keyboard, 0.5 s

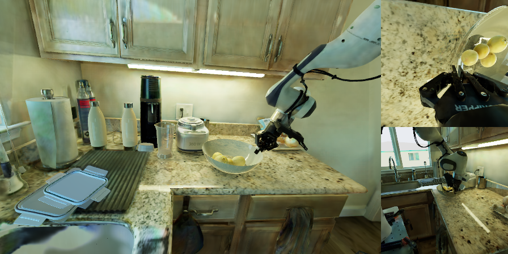R 369 333 694, -40 92 -1, -92 -40 -3, 6. Camera 427, 2 31 95, 100 -7 0

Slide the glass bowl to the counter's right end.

> d55 r2 w1 x6
